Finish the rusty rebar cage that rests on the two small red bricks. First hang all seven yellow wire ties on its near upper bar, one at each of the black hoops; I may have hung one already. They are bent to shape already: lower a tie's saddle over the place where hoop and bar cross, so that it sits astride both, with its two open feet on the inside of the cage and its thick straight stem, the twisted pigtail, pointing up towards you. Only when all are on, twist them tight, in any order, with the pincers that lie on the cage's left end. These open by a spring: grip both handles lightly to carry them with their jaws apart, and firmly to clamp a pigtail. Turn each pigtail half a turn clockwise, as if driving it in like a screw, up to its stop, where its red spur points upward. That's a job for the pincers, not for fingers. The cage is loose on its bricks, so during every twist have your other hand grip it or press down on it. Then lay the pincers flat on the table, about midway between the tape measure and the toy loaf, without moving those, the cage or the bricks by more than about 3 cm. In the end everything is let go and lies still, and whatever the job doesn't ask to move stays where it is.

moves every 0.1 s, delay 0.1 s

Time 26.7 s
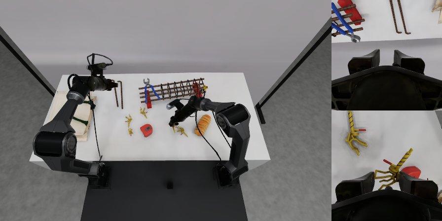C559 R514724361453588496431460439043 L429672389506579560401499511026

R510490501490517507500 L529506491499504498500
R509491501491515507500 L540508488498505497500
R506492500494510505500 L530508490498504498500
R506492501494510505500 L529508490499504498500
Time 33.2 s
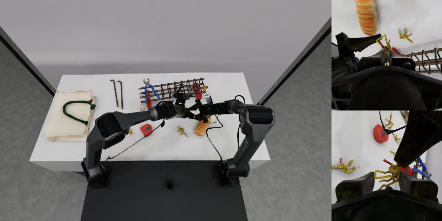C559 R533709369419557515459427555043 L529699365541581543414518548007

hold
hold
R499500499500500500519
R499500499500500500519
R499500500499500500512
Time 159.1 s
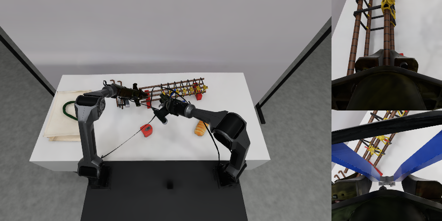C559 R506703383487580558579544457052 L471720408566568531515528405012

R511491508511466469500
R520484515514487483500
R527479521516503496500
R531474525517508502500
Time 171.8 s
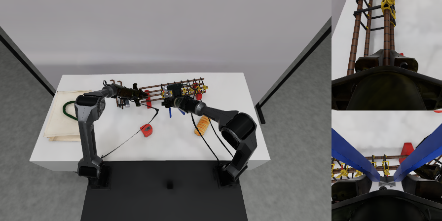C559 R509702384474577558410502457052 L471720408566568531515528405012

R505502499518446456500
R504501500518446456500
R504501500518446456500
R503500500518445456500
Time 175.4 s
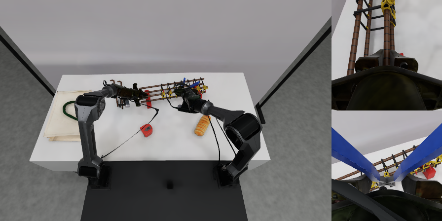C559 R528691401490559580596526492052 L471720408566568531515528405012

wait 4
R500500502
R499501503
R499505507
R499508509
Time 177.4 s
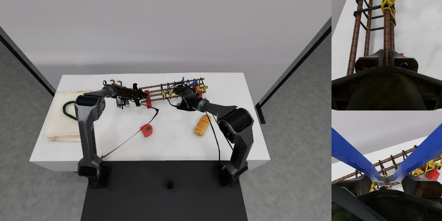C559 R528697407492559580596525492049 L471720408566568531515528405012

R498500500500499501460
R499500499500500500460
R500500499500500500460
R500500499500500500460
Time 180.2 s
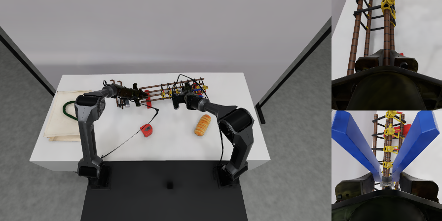C559 R535704401503570572514571431043 L471720408566568531515528405012

R500506494496519520490
R500506494496519519490
R499506494496519519490
R499506494496519519490
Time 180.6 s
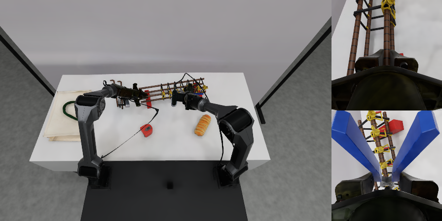C559 R535706399503573568486568428043 L471720408566568531515528405012

R498506494496519520490
R497506494496519520490
R497506494496519520490
R496505494495519520490
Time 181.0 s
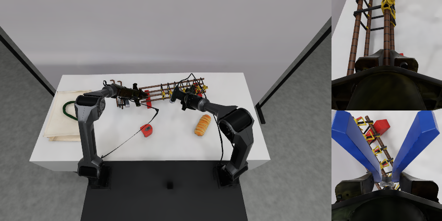C559 R534708397502576565459560431043 L471720408566568531515528405012

R496505495495519520490
R495505495496519520490
R495505495496519520490
R494504495496518520490
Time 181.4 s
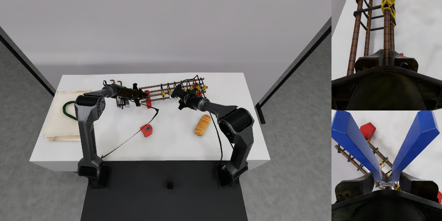C559 R532709395499579561435546440043 L471720408566568531515528405012

R494504495496518520490
R493504496496518520490
R493504496496518520490
R492503496496518520490
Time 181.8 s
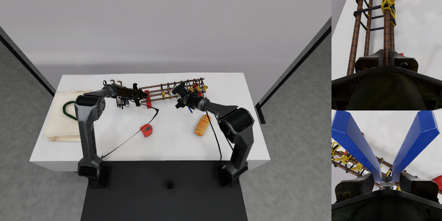C559 R530710393496581559416529454043 L471720408566568531515528405012

R492503496496519520490
R492502497496519520490
R492502497496519521490
R491501497496518521490
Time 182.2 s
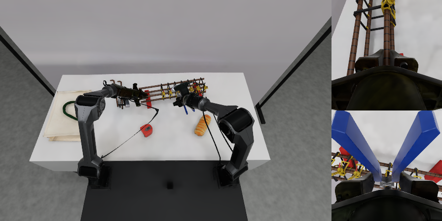C559 R527711392492582557405510471043 L471720408566568531515528405012

R491501498496518521490
R491500498497518520490
R491500498497518520490
R491499499497518520490
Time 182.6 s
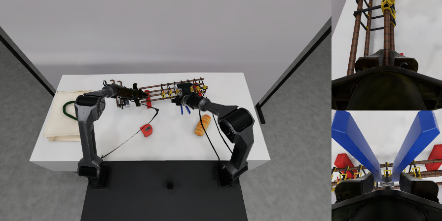C559 R524711392486582556401490491043 L471720408566568531515528405012

R491499499496518520490
R491498499496518520490
R491498500496518521490
R491497500496519521490
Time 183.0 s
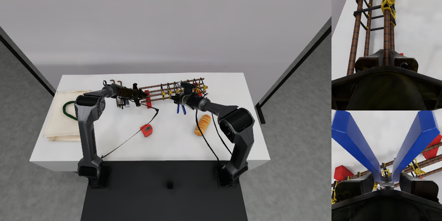C559 R522710392482581556405471511043 L471720408566568531515528405012

R491497501496519521490
R493498500498513515490
R496499499499507509490
R497500499499503504490
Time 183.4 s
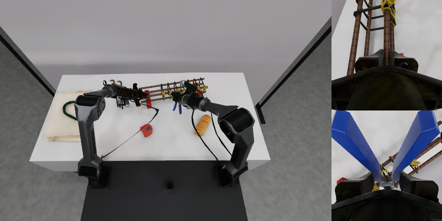C559 R519709393478579557414456528043 L471720408566568531515528405012

R498500499
R498500499
R498500499
hold
hold
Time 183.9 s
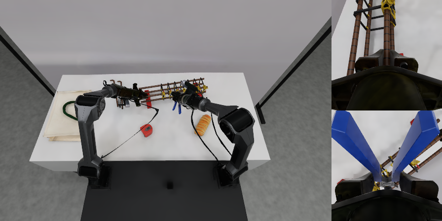C559 R519709393478579557415456528043 L471720408566568531515528405012

R499500499500500501514
R500500499500500501505
R500500500
R499499501501499500493
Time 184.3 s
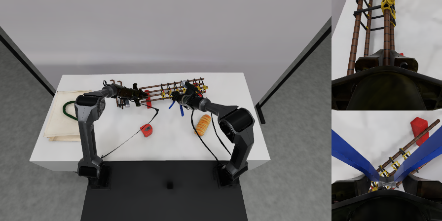C559 R519710392478580556415456530052 L471720408566568531515528405012

R499498501501499500495
R499498501
R499498501
R500494497501499499506
R502489493
R505481484
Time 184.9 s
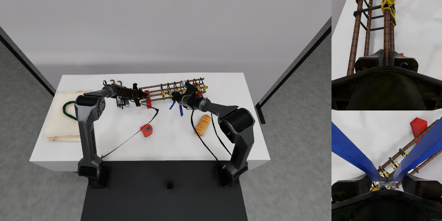C559 R519709392478579557416455529052 L471720408566568531515528405012

R507475476
R505482481504484486500
R503491489508468474500
R502499495512456465500
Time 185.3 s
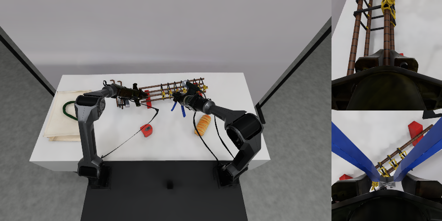C559 R521702387477578558408464513052 L471720408566568531515528405012

R503501497513452462500
R502501497513450461500
R502500498514450460500
R503500499514450461500
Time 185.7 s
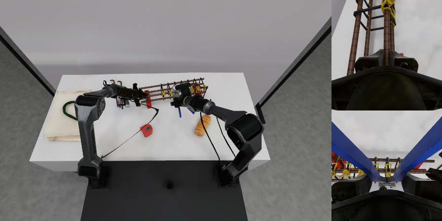C559 R521703386477579557411506456052 L471720408566568531515528405012

R503499500514450461500
R502499500514449461500
R503499500514450461500
R503498501514450461500
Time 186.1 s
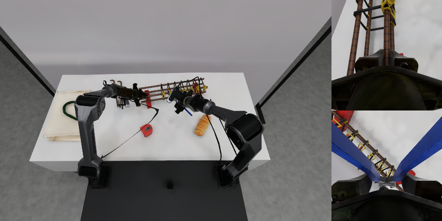C559 R522703386477580556462545420052 L471720408566568531515528405012

R503497502514451461500
R502497502514451462500
R502497502514450462500
R502498502515449461500
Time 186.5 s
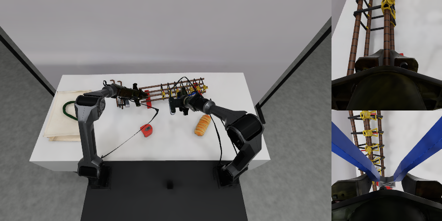C559 R523702387477580555530560426051 L471720408566568531515528405012

R502498502515449460500
R503498502515450460500
R502499502515450460500
R513492509514470470500
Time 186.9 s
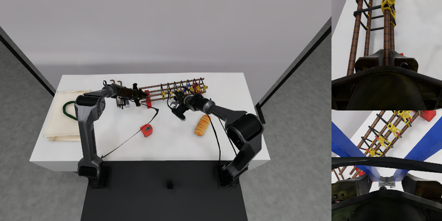C559 R523701388478580556585544471051 L471720408566568531515528405012

R524486516515489480500
R533480522516504490500
R537478523516509495500
R530482519513508498500
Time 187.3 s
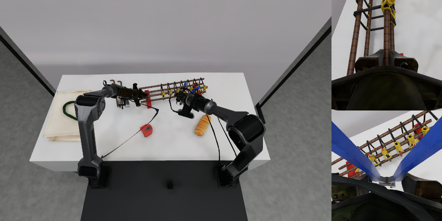C559 R530697393486573567594531486051 L471720408566568531515528405012

R525485516511507499500
R522486514509506500500
R521487513508505501500
R520488512507505501500
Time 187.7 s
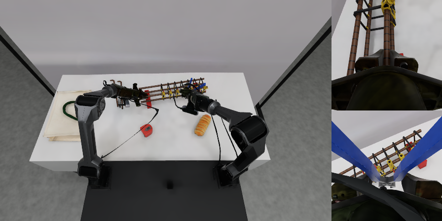C559 R537692398491565575593532484051 L471720408566568531515528405012

R517490510506504501500
R515492508505504500500
R511494505504503500500
R508497505502503500500
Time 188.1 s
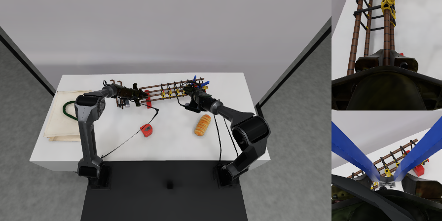C559 R540690401492561579593533484051 L471720408566568531515528405012

R506501506501503500500
R505503508
R504505509
R504505509
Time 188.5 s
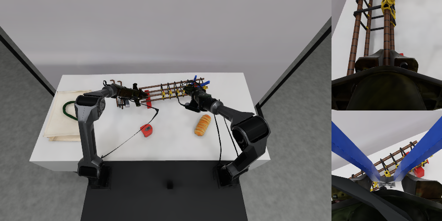C559 R540691402492560579593534484051 L471720408566568531515528405012

R505503507
R505501506
R505500505
R505500505
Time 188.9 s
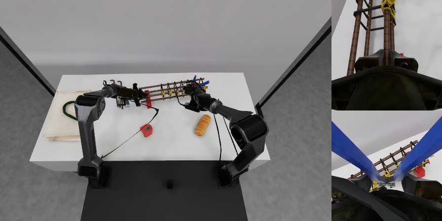C559 R540691402492560579593534484051 L471720408566568531515528405012

R505500504
R505500503
R503500502
R502500501
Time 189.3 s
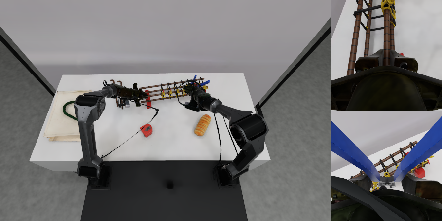C559 R540691403492560580592534483051 L471720408566568531515528405012

hold
hold
hold
hold
hold
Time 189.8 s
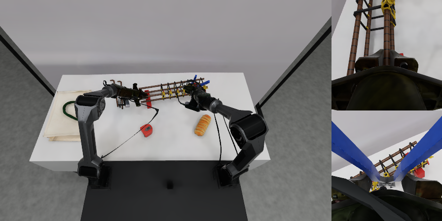C559 R541691403493560580592534483051 L471720408566568531515528405012

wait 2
R499501501
R499502503
R498506507
R498509509
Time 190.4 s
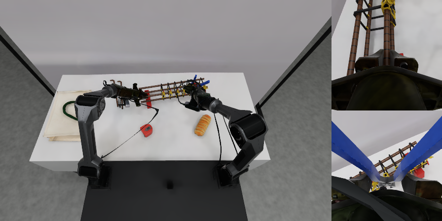C559 R541692404493560580592534482051 L471720408566568531515528405012

R499507507
R499506507
R498505507
R497506507
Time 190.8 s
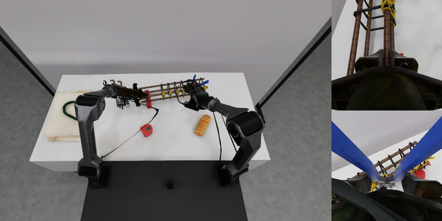C559 R541695407494560580593533482051 L471720408566568531515528405012

R497506505
R497506505
R497505506
R497505505
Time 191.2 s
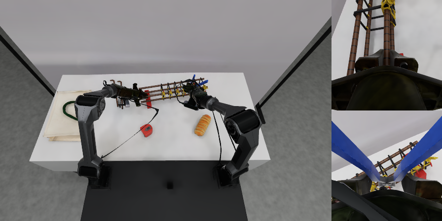C559 R540697409494560580593533482051 L471720408566568531515528405012

R497503503
R498502501
R498500500500499501490
R498500500
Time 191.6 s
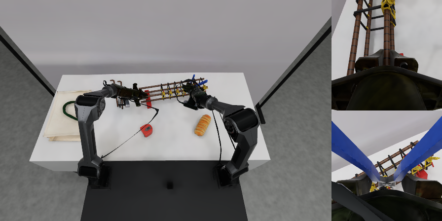C559 R540697409494560580593533482049 L471720408566568531515528405012

R498500500500499501460
R498501500500499501460
R498501500500499501460
R498501499500500501460
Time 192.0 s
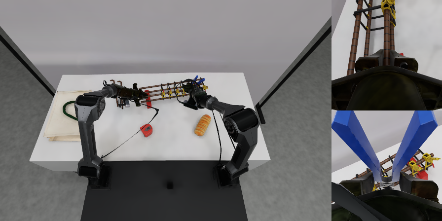C559 R540697410494559580592534482043 L471720408566568531515528405012

R499501499500500501460
R499501499
R499502499
R499502499
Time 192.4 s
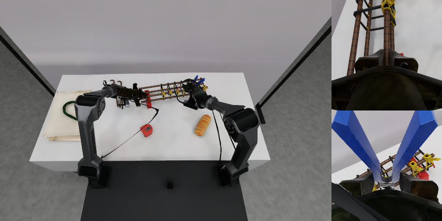C559 R540697410493559580592534482043 L471720408566568531515528405012

R499501499
R499501499
R499501499
hold
R503501499499506506490
R506502499498512512490
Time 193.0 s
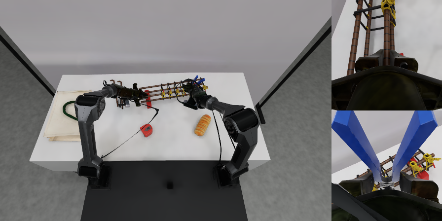C559 R540697410493559580592535482043 L471720408566568531515528405012

R507503498497516517490
R509503498497519519490
R509504498497520519490
R509504497496520520490
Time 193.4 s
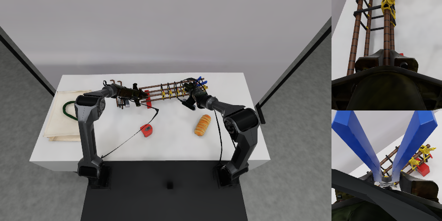C559 R542698409496561579579550465043 L471720408566568531515528405012

R508504497496520520490
R508504496496520520490
R507505496497520519490
R507505496497520519490
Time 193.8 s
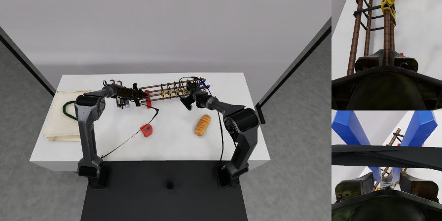C559 R544700407499565576558562448043 L471720408566568531515528405012

R507505496497520519490
R506505495496520519490
R506505495496520519490
R506505495496520519490
